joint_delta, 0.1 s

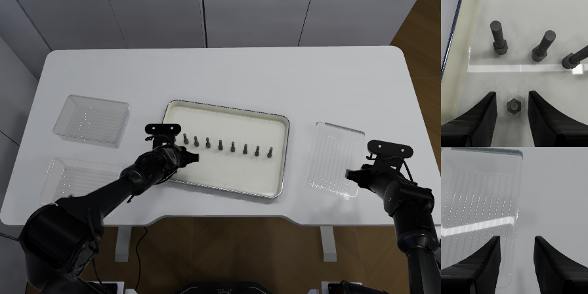R joints -12 67 -39 5 33 -5, 279 -356 121, 56 -12 -82, -21 -98 0, 29. L joints -32 100 -57 29 27 -55, 369 133 29, 50 1 -87, 0 -100 -1, 28. Camera -14 -14 869, 44 2 -90, 1 -100 -2

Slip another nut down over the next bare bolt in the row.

R500500500500500500501 L499516495490503496501
